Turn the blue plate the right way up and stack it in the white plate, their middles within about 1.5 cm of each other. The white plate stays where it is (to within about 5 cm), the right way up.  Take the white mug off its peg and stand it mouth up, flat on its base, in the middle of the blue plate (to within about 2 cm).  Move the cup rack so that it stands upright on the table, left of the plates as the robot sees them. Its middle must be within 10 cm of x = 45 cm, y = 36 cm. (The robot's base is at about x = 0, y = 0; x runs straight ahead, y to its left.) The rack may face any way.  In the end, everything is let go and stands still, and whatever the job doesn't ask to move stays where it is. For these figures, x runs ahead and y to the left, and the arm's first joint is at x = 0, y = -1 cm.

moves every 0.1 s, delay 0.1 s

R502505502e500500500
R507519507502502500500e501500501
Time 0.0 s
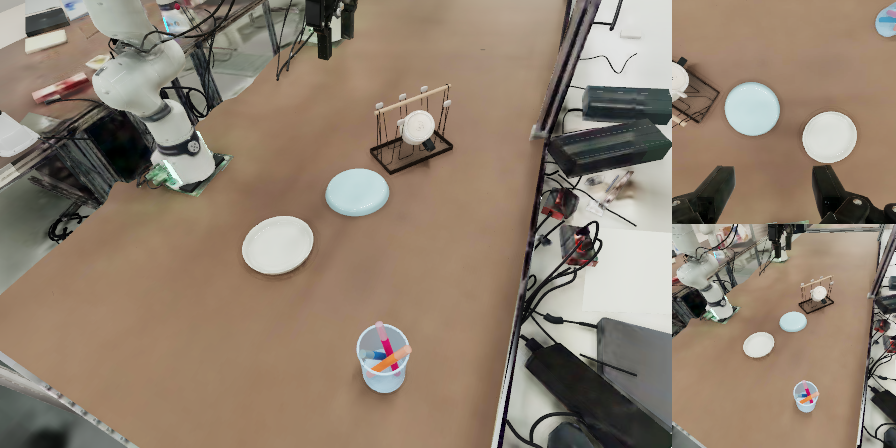C548 R497575421490600502454497411064e398525468

R514540515504505500500e502500501
R522565526506508499500e503501502
R525588539508513499500e503501503
R521606550510516500500e503501504
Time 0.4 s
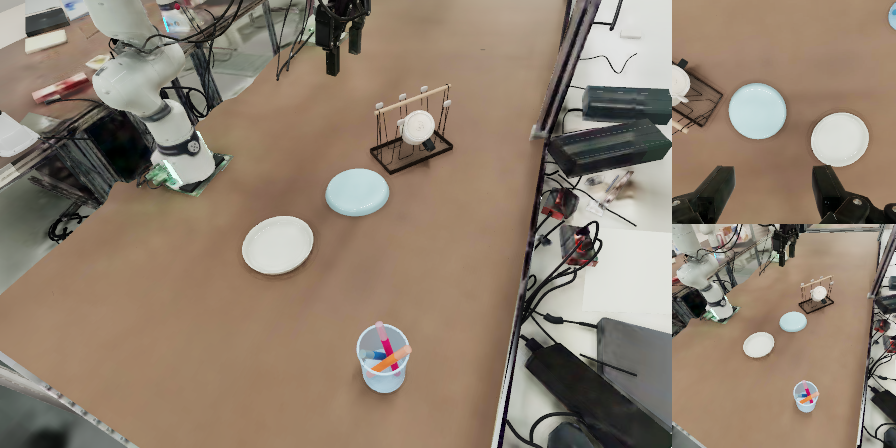C548 R501587425490599505451500413064e399525468

R510617559511520501500e502500505
R497623564511524502500e501499506
R482624566510527504500e499498507
R467620565508529505500e498498508
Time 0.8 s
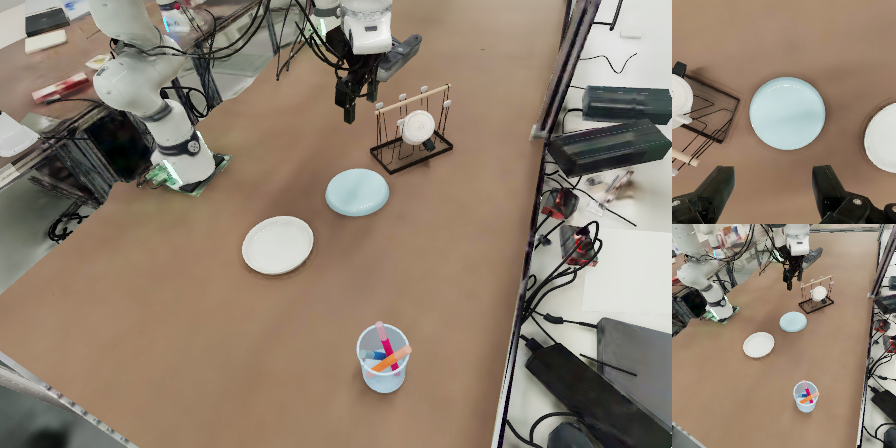C548 R505623441490598518435507424064e402527469

R455611561506529506500e498498508
R446599555504529507500e497497508
R442584547502528507500e496497507
R444567538501525507500e496497506
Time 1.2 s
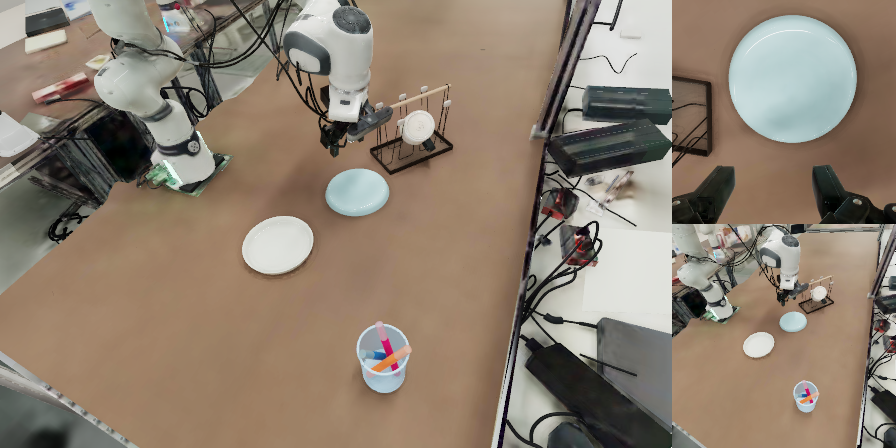C548 R493659458489596527416505445064e403527470

R453549528500521505500e496497506
R468530519499515503500e496497505
R484513511499510501500e495497504
R495502507499506500500
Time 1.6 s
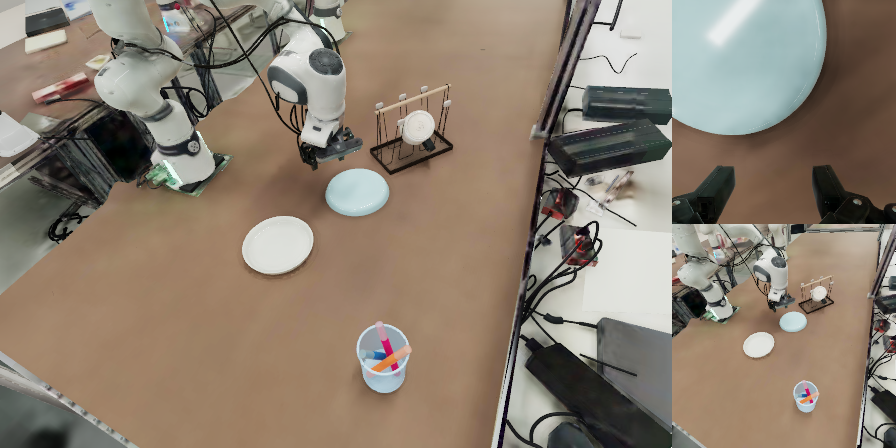C548 R478676466487595528408499461064e404527471

R501496505500504499500
R503495505500503498500
R503495504500503498500
R502495505500503498500
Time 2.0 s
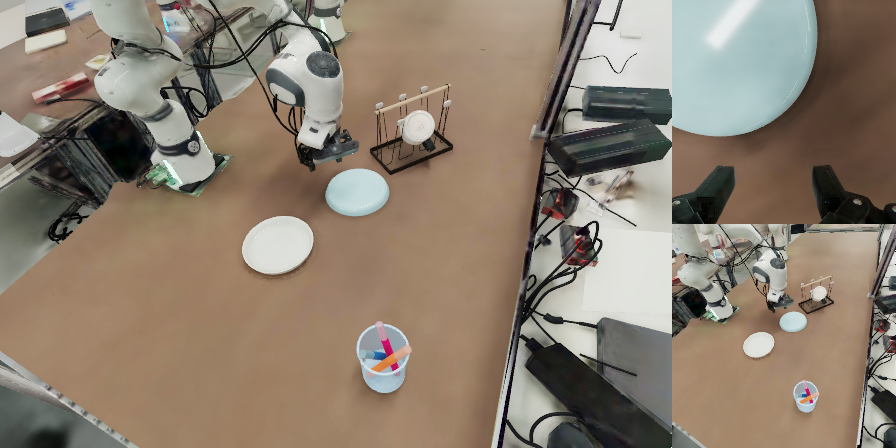C548 R477677466488595528407499463064e404527471

R501495504
R499496503
R498496502
R498497501
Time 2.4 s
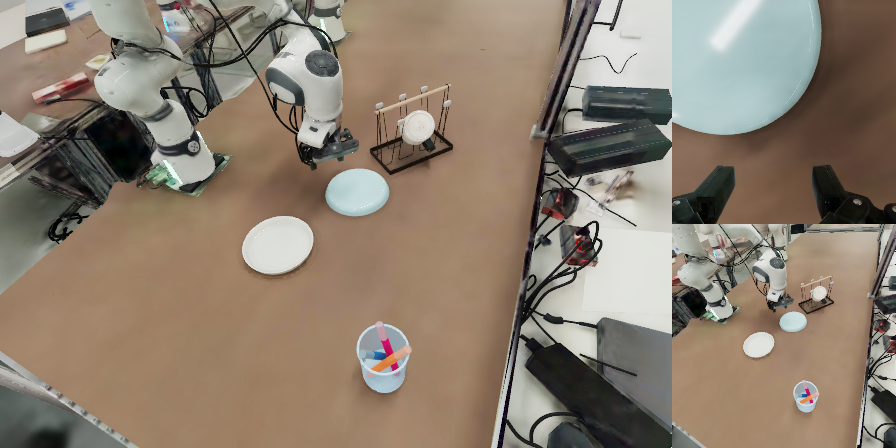C548 R478677467489595529406500465064e403527471

R498498500
hold
hold
hold
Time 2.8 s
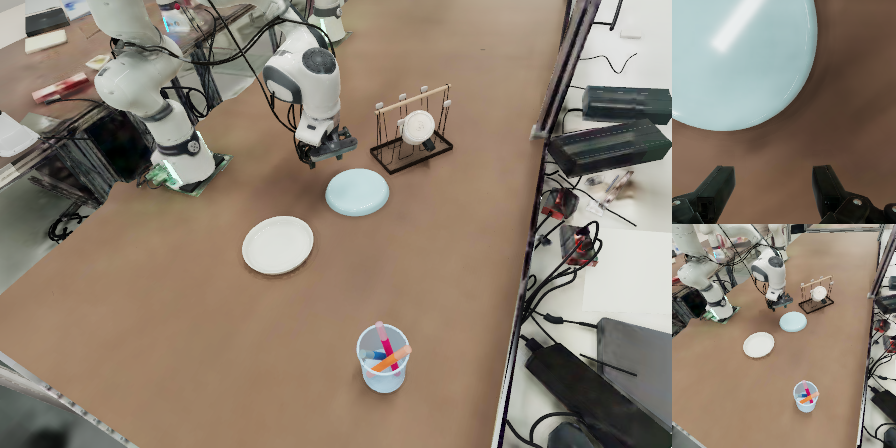C548 R477676467490595529406500465064e402526472

hold
hold
R504503501500500501476
R508506502500500501476
R515512503500500501476
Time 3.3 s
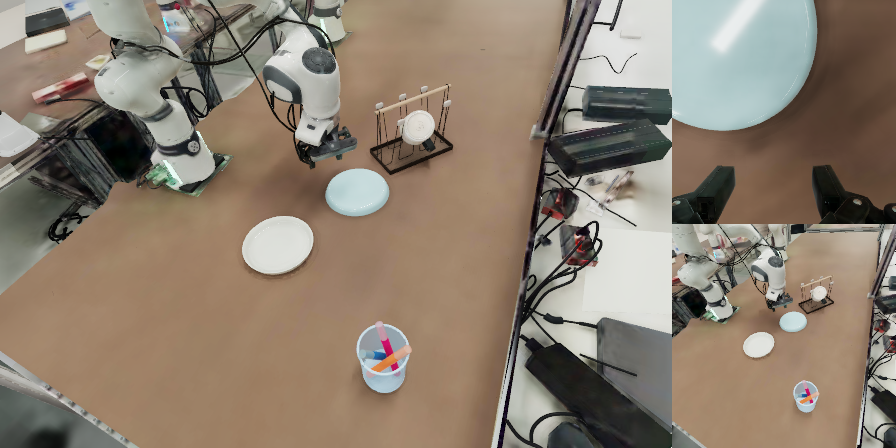C548 R477676468490595528406500466058e402526472

R523518504500501500487
R530524505
R534529506
R531528505
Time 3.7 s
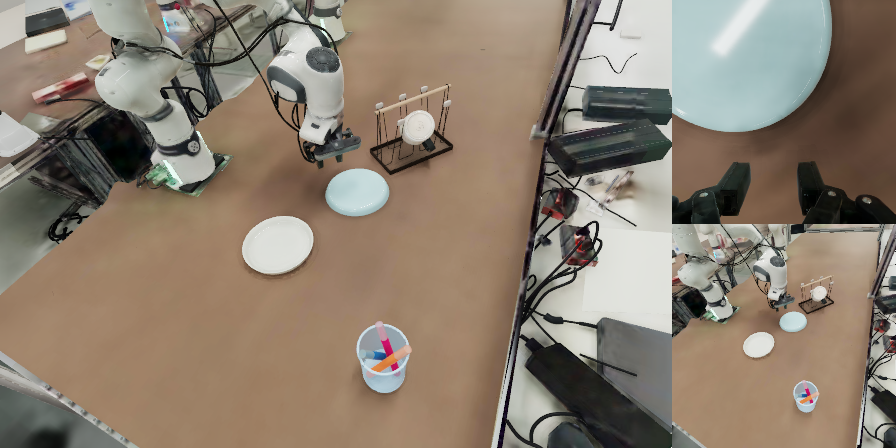C548 R481678469491596527406501466040e405527472

R527526504
R520520501
R514514500
R510509499
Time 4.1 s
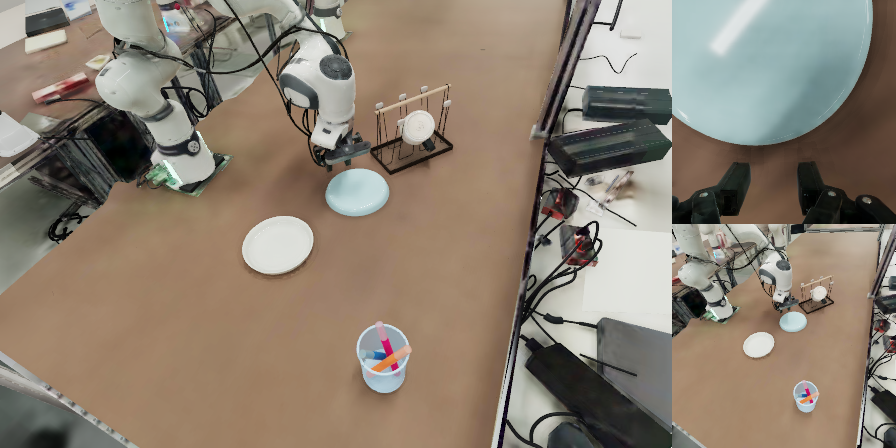C548 R486683471491596528406501466040e411531470

R508507499
R508507499
R507507499
R509507499
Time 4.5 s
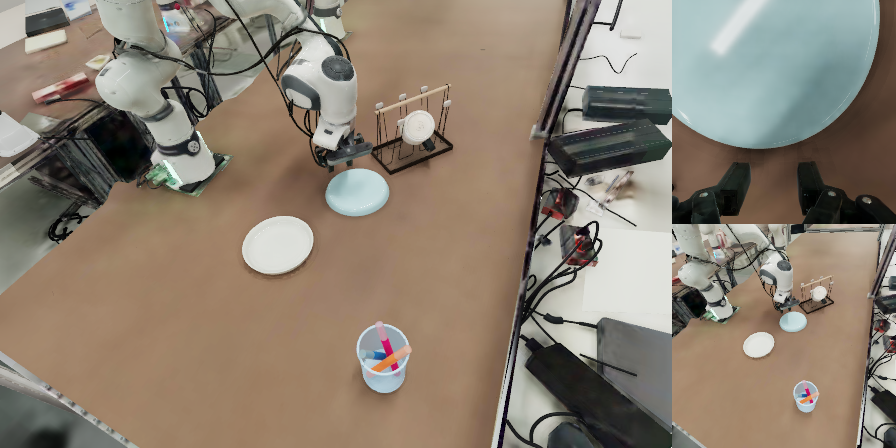C548 R488683470491596528406501467040e412532470

R510506498
R507505498
R504502498
R500501499
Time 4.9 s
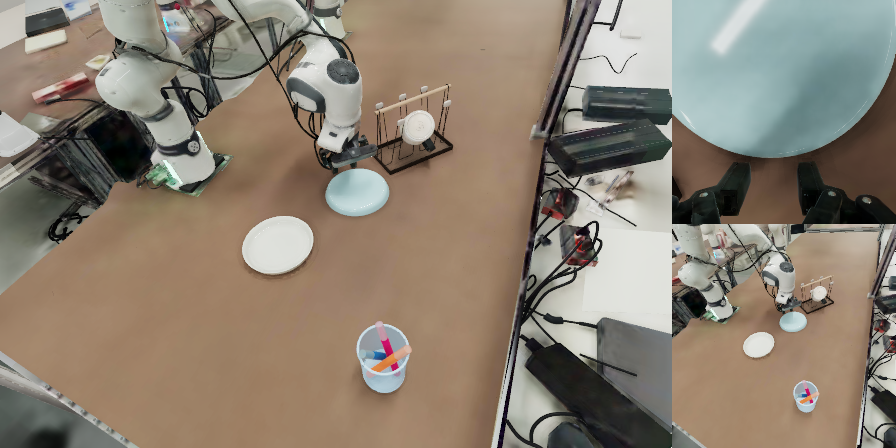C548 R490685470491595528406501467040e414534469

hold
R497499499
R497499499
R497499499
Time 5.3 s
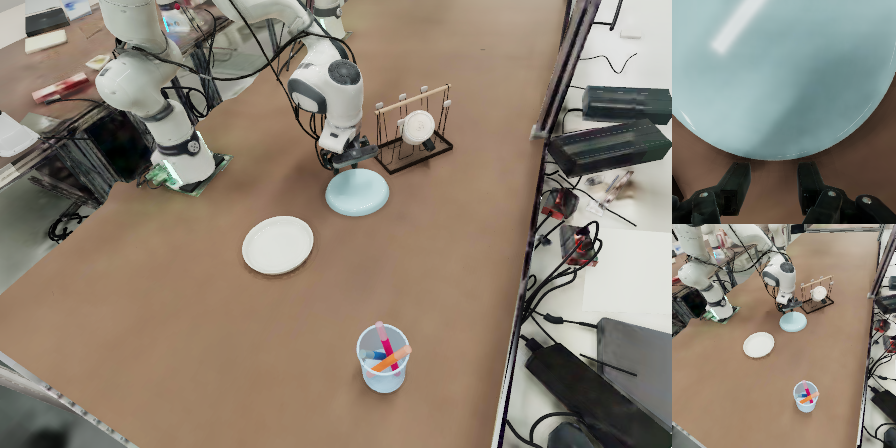C548 R491685470491595528406501467040e415534469

R498499499
R500500496
R501500493500500501500
R505501483500502501500
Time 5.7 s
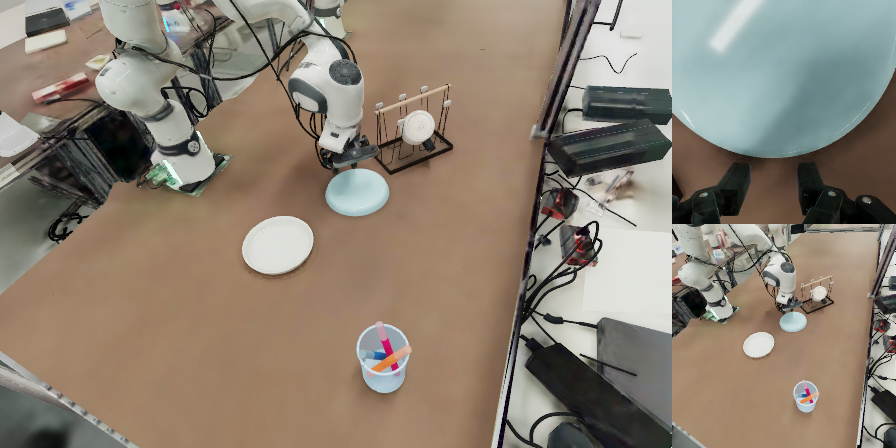C548 R491685470490595529406501467040e415534469

R508502474500503501500
R514503463500506501500
R518503456499508501500
R516504462499507500500
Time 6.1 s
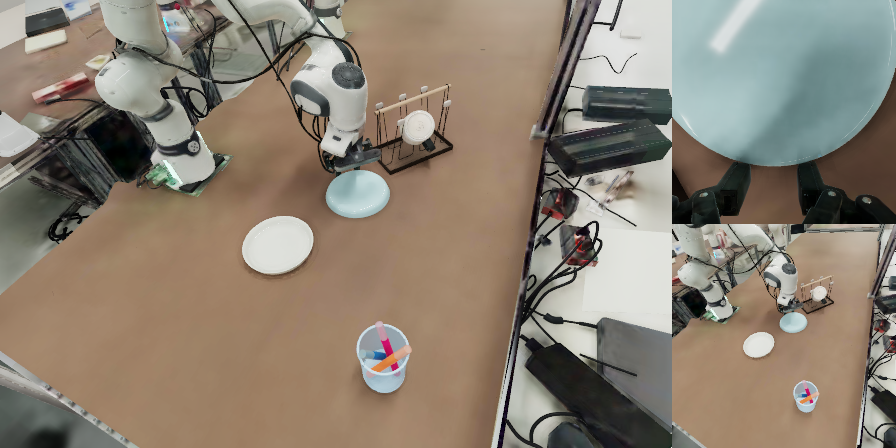C548 R493684465491595530404500471040e416535467

R517505461499510500500
R518505459499512500500
R518505461499513501500
R518504457500514501500
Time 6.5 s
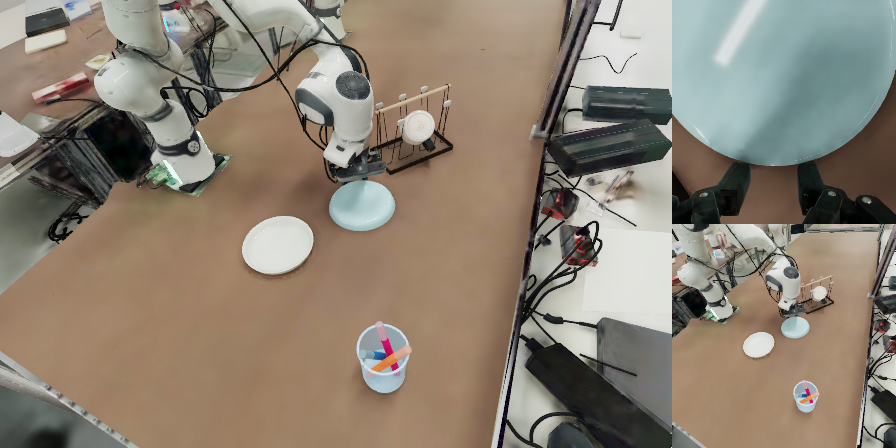C548 R498684454494595530402500481040e418538463

R518505454500515500500
R517505457500514500500
R516505456500515500500
R515504455500516499500
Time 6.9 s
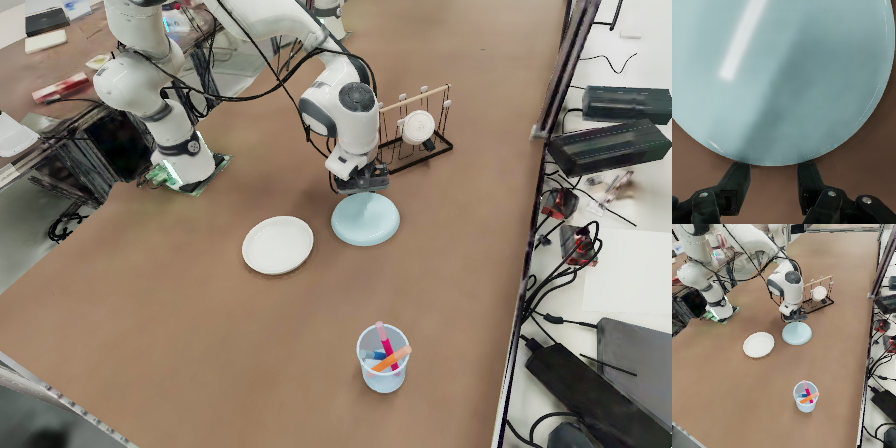C548 R503684441498596529400499495040e420541459

R514504458500515499500
R512503455500515499500
R510504452499516499500
R509503456499515499500
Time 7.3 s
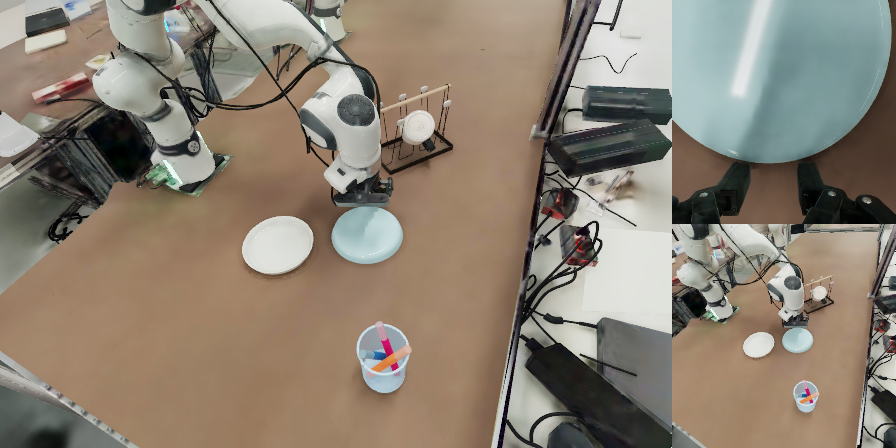C548 R506684428502596528401499510040e421544456

R507503455499515500500
R506502454499516500500
R505502457499515500500
R503503455499515499500
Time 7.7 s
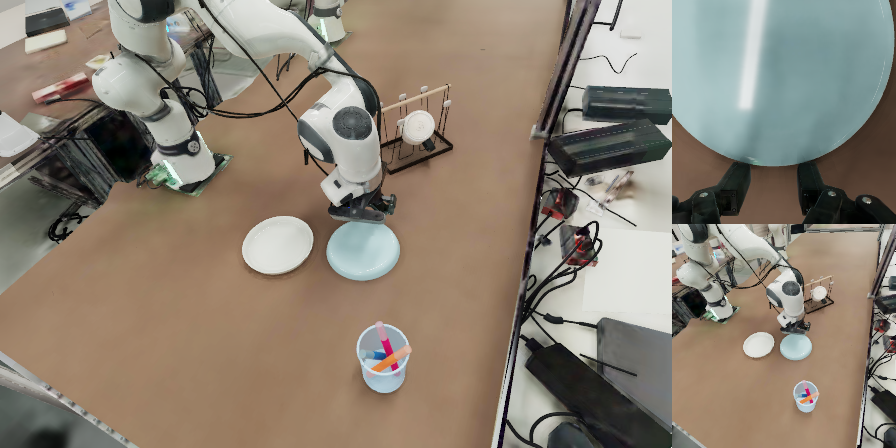C548 R507684415506597525403499525040e422547452

R501503453499516499500
R501502456499515500500
R498502454498516500500
R497503453498517500500
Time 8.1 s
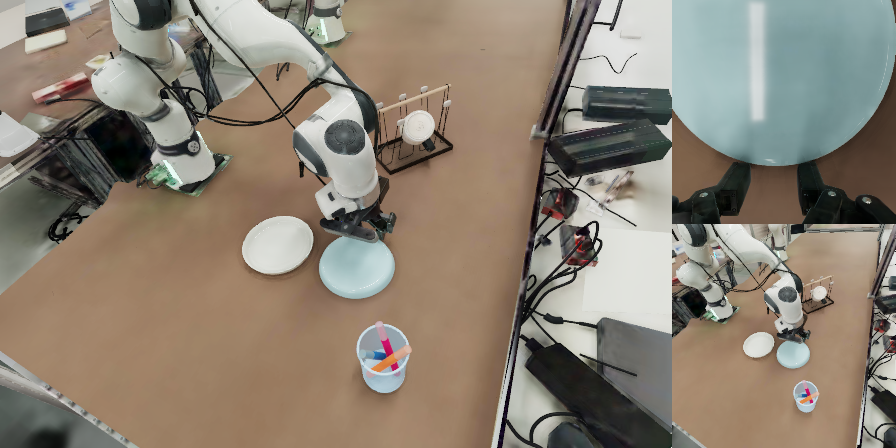C548 R506684402509597522408499540040e422549449

R496503458498516500500
R494502456498516500500
R491502454498516500500
R490502456498514500500
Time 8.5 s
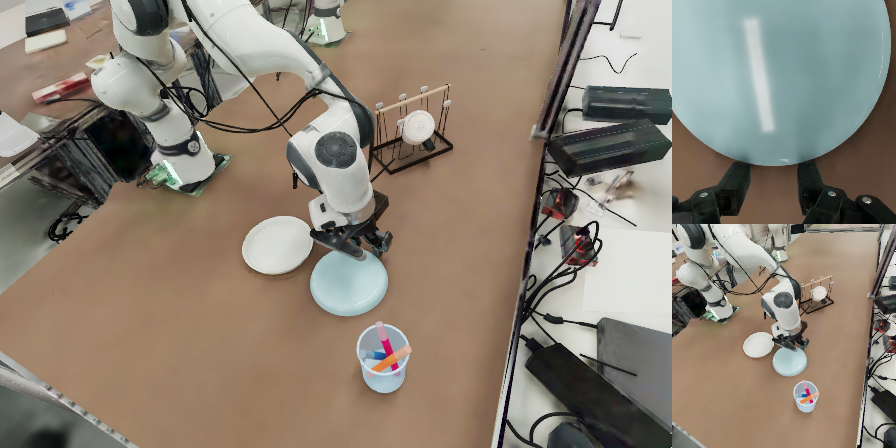C548 R504684390510598519416499554040e423551446

R486503455499514500500
R484503455499514499500
R484502459499512499500
R481502459499511499500
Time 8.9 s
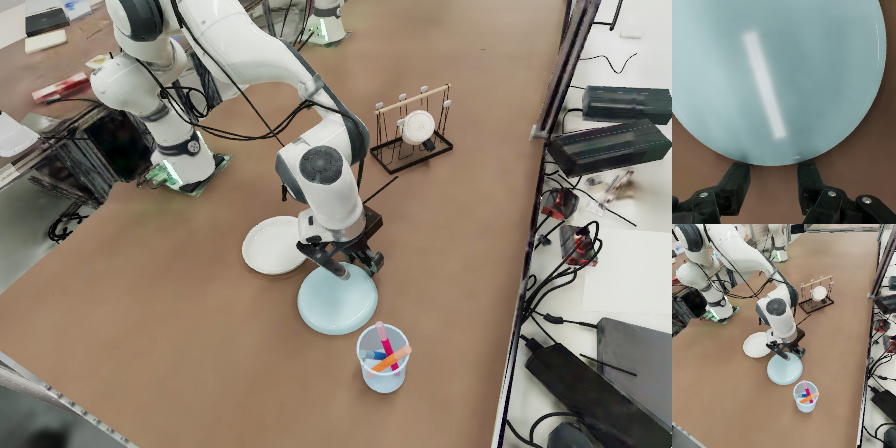C548 R499684378512598515424499565040e422553443

R478502459499511500500
R480502463499510499500
R477502462500510499500
R474502462500509499500
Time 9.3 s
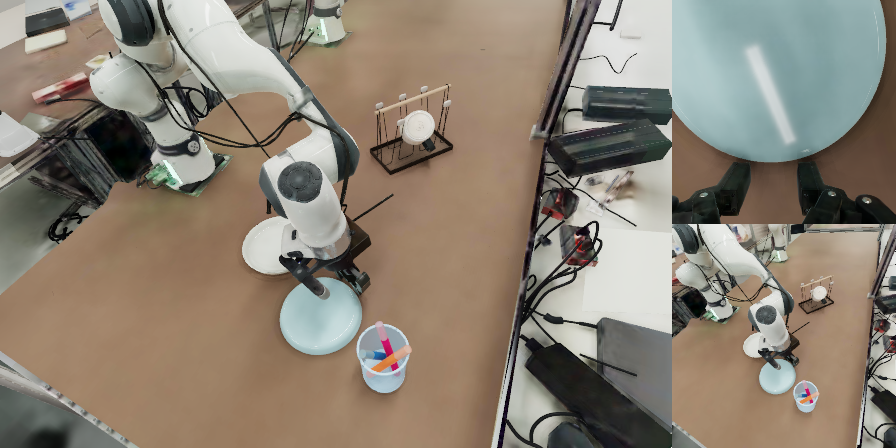C548 R492684367513598513431499572040e420554440

R475502464500508499500
R472502464500508499500
R471501465500507499500
R472502468500506499500
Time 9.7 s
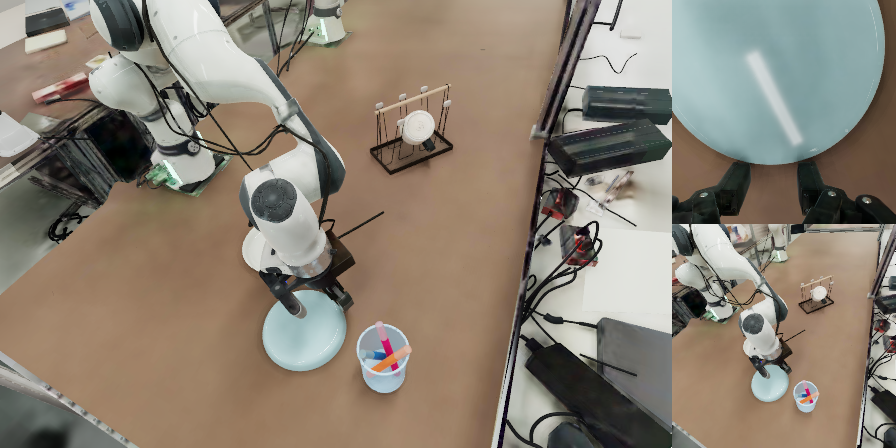C548 R484684357513598512437499578040e418555436

R470502468501505498500
R469502468501504498500
R471501470501503497500
R469501469500502497500
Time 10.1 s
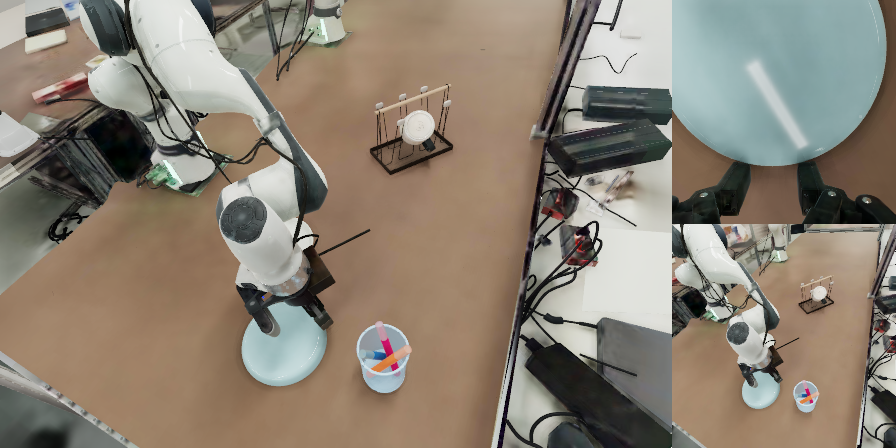C548 R474684349514598512442499582040e415556432

R466501468500501497500
R469502471
R467502471501500497500
R466502471501500497500
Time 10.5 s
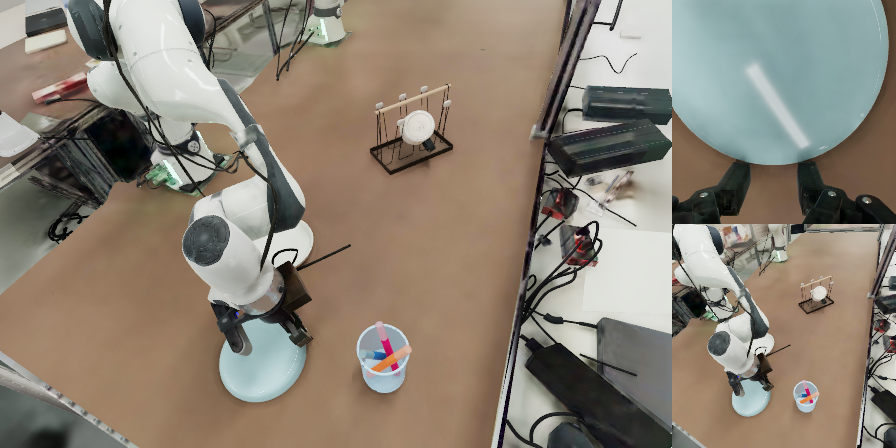C548 R464684341516598512445499583040e411556429

R468503473500500497500
R467502472500499496500
R465502471500499496500
R468501473501498496500
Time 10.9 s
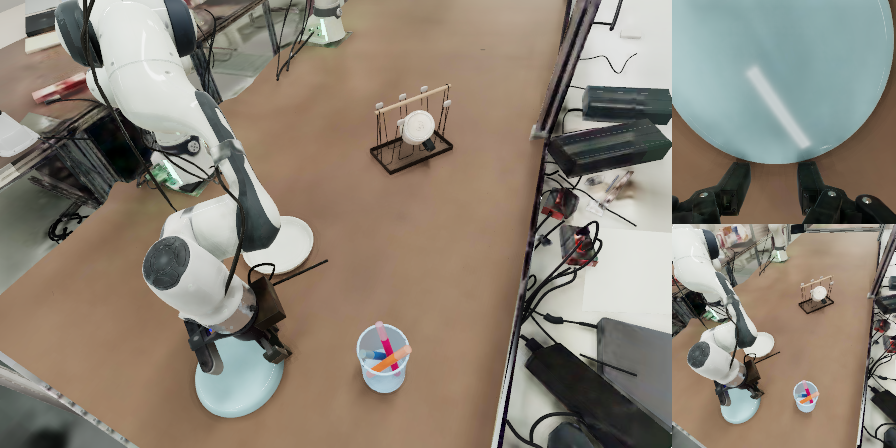C548 R454684334517598513446498584040e407558425

R465501471501498496500
R464502470501498496500
R468502472500497496500
R467502472500497496500
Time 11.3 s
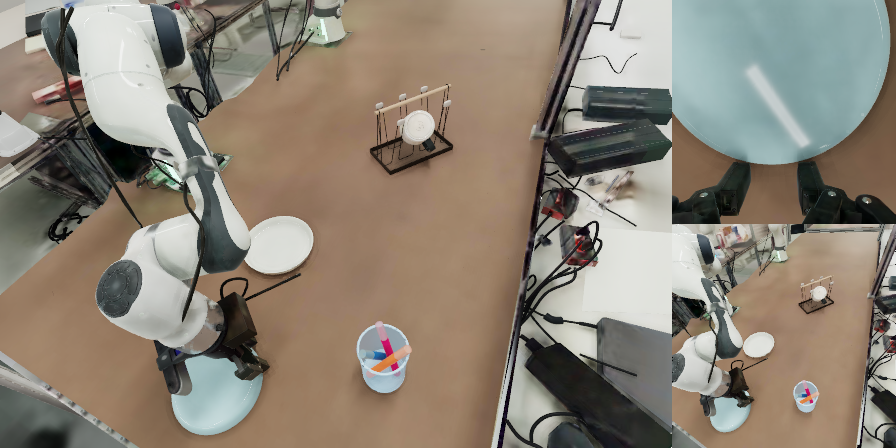C548 R443684327519597515446498584040e402560420

R466502471500496496500
R469501473500496496500
R467501472500495496500
R465501471500495495500
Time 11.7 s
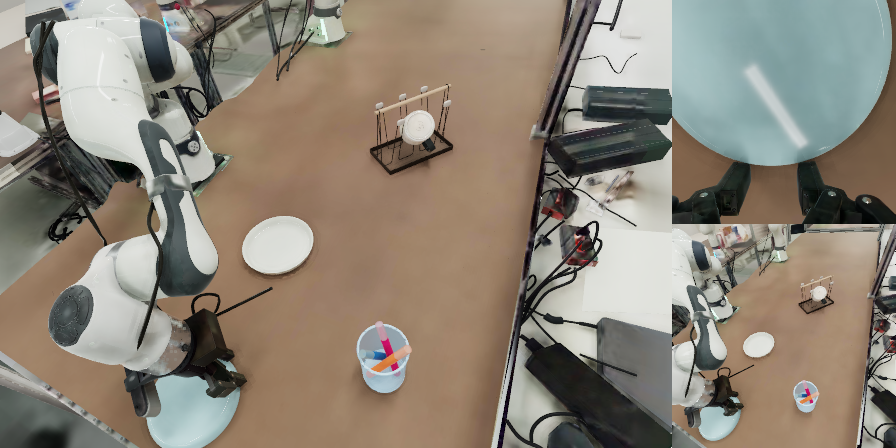C548 R432684321521596517445498583040e397563416

R470501474500495496500
R470502473500495496500
R470502472499494496500
R473502473499493497500
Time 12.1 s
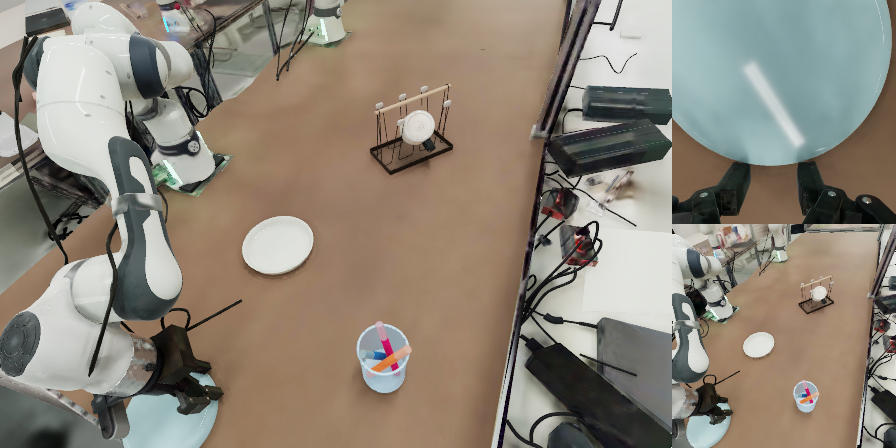C548 R422683315522596519442498581040e392568412

R474502475499493497500
R480502479498494498500
R485502482498495499500
R492496488495496503500
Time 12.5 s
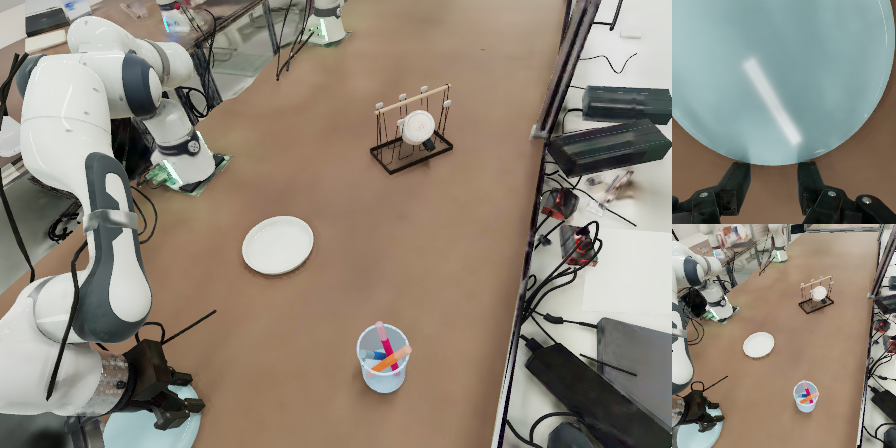C548 R414683310524595520439498579040e388573408

R496490492493496506500
R499479496489496512500
R500467499485497517500
R500465505486498516500
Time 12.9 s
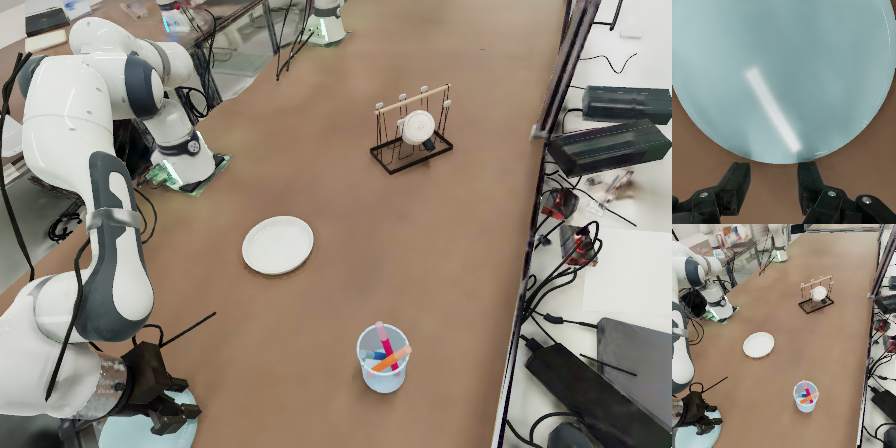C548 R414681306519597515437500578040e389572409

R500466511489499513500
R495476513494500508500
R488486510496500505500
R485494506498500503500
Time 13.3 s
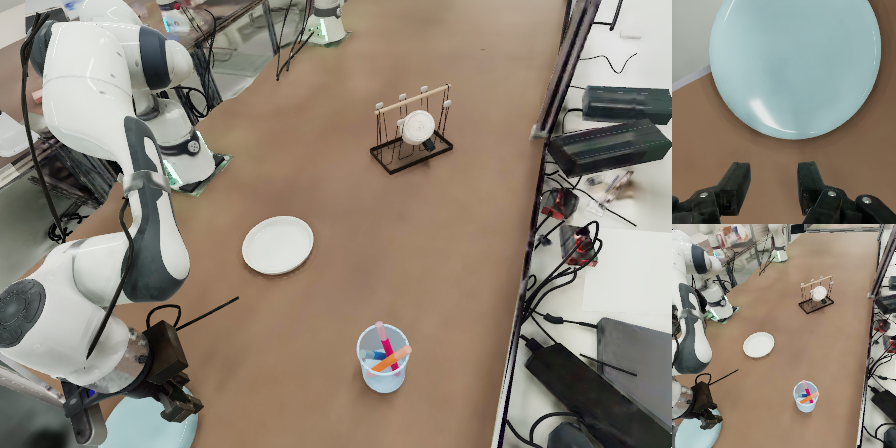C548 R418673307508600506436500577040e396563415

R486497504498500503500
R489497503498500502500
R492495502497499502500
R494495503
